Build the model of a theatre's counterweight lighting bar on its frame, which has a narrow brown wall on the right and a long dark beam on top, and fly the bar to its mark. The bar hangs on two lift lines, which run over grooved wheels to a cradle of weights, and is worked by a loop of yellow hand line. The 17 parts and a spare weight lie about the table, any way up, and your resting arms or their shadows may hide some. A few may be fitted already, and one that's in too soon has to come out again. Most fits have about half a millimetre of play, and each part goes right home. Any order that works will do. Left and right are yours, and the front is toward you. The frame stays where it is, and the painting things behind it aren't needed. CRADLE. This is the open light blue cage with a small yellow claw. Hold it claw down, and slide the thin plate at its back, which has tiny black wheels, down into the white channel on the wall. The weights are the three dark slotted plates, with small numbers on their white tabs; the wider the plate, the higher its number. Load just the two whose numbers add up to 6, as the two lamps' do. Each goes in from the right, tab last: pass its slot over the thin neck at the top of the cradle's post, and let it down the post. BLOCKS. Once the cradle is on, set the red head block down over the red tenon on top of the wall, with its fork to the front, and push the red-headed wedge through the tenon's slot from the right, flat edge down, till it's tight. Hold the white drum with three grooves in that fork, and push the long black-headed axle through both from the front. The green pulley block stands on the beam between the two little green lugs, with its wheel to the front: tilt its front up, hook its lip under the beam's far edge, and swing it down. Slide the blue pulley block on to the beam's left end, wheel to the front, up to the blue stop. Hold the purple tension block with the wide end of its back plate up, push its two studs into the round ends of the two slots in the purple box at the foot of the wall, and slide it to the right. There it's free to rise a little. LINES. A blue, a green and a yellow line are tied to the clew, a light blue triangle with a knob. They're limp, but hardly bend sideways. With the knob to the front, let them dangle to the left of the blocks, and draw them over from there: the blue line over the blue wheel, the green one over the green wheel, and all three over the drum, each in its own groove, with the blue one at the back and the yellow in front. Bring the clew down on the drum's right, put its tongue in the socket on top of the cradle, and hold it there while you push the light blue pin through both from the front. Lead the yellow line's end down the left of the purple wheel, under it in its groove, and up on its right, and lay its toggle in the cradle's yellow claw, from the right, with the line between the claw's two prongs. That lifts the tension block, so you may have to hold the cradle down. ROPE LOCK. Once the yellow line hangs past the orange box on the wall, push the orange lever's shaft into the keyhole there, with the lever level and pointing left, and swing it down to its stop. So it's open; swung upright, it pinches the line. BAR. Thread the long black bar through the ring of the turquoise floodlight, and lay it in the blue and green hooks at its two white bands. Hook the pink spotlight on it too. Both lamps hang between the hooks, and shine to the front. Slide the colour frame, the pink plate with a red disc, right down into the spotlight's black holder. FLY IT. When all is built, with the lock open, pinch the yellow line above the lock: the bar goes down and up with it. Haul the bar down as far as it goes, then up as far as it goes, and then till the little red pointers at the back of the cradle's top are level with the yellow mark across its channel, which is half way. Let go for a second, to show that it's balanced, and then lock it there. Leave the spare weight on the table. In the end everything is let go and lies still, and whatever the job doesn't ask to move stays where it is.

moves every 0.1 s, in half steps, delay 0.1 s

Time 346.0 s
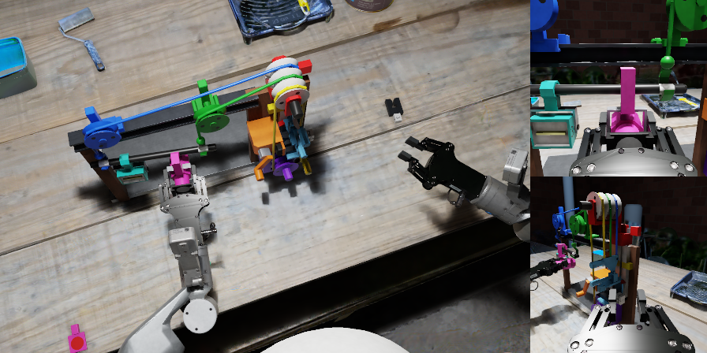C567 R565694347415484550550499586023e646664251 L463711344483475595599501517044e417716226

R510502503
R503504503
hold
hold
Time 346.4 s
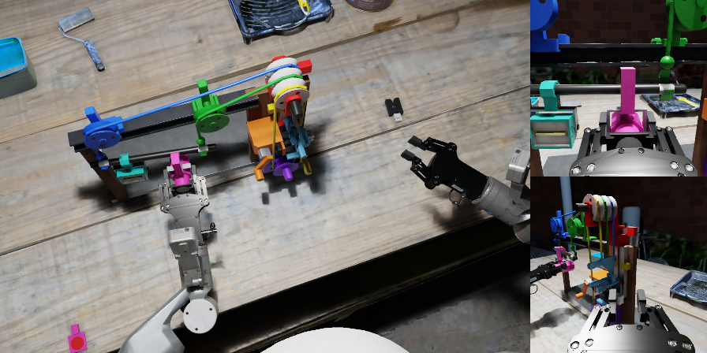C567 R565694347415483550550500586023e646664251 L463711344484475595599501517044e418716226

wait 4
L500500506
L500498515500502500490
L497498518
L494496519
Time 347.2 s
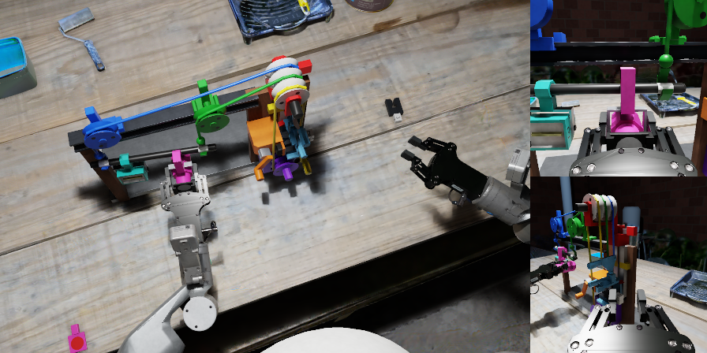C567 R566694347415483550550500586023e646664252 L463711347485476596599501516044e418716228

L494496519
L495494517
L497496511
L498496506
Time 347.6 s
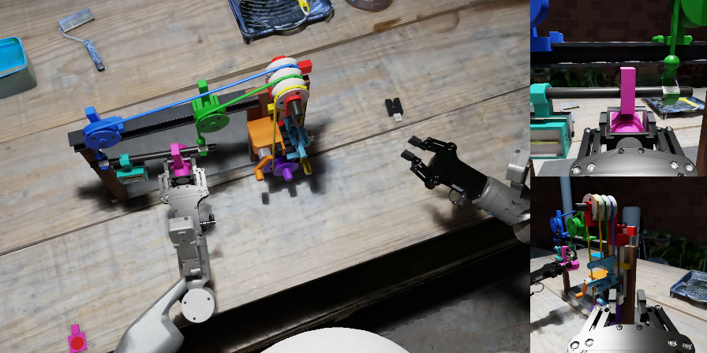C567 R566694347415483550550500586023e646664252 L463711349484476596599501516044e418716229

L499496502
L498500501
L498506501
L499510502
L502512501
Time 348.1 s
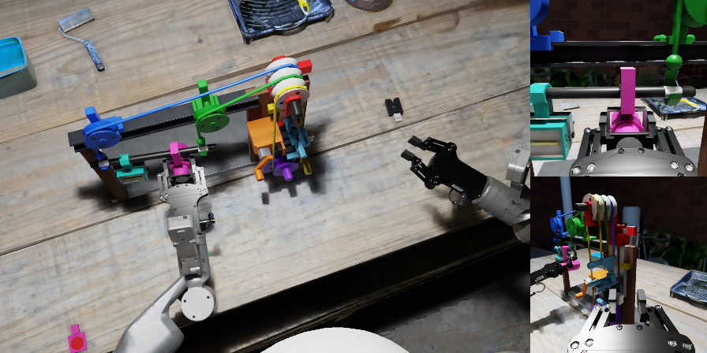C567 R566694347415483550550500586023e646664252 L462712350484475596599501517044e419717229

L502514499
L501512498
L501508498
L502504501
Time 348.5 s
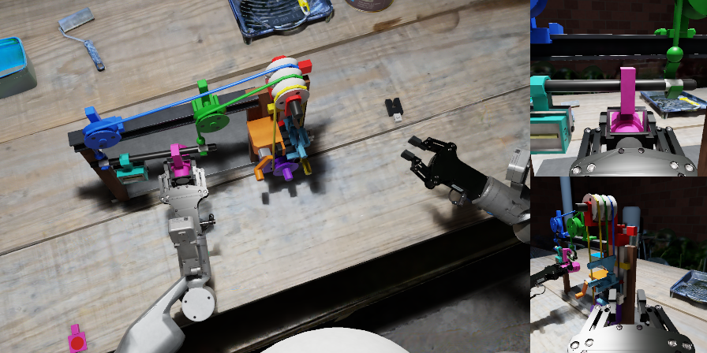C567 R566694347415483550550500586023e646664252 L462713349484475596599501517044e419717229

hold
hold
hold
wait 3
L500500500500500500514
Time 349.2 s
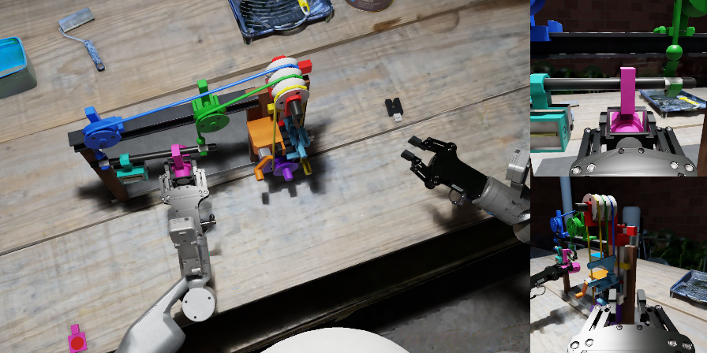C567 R566694347415483550550500586023e646664252 L462714349484475596599501516044e419717229

L500500500500500500512
L500500500500500500510
hold
hold
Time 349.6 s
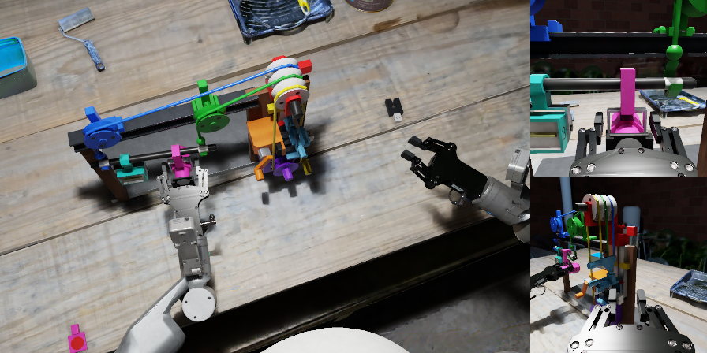C567 R566694347415483550550500586023e646664252 L462714349484475596599501516055e419717229

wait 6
L502506480
L506510460
L507522442
L508526431
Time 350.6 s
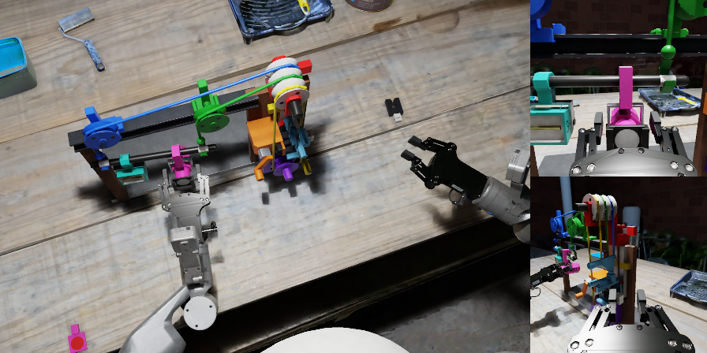C567 R566694347415483550550500586023e646664252 L464714343484474595599501516055e418717225

L507524448
L498522449496504505500e490502449
L489520438497506511500e478492435
L474528440494512521500
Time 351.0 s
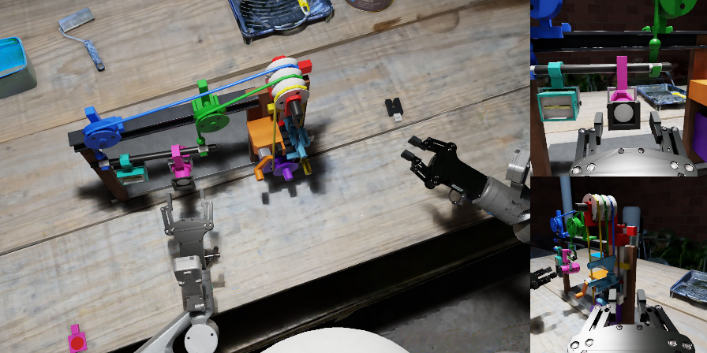C567 R566694347415483550550500586023e646664252 L464718331488474596599505514055e414715216

L469522449492518527500
L460518452493518531500
L459516454493520531500
L459516456492520533469
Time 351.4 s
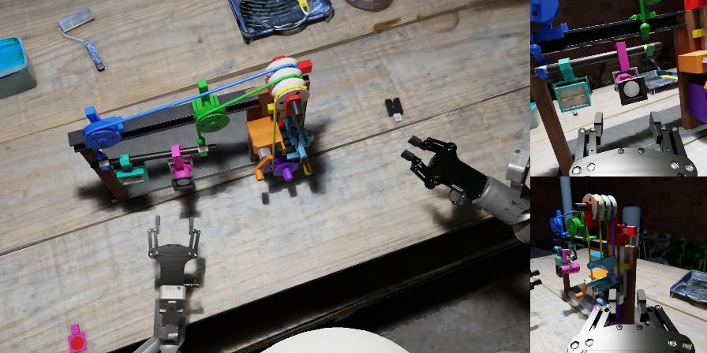C567 R566694347415483550550500586023e646664252 L459722321508479597597525498055e405704205

L456514458494518534469
L458514458495518532479
L458514458493518531495
L458514460492518533500
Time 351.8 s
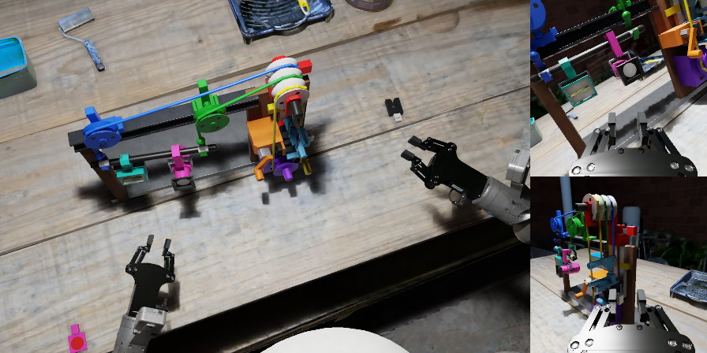C567 R566694347415483550550500586023e646664252 L452725312526487596587546483025e398688196

L460514461494520534500
L459514463495520532500
L459514463493518531500
L458512465495518532500
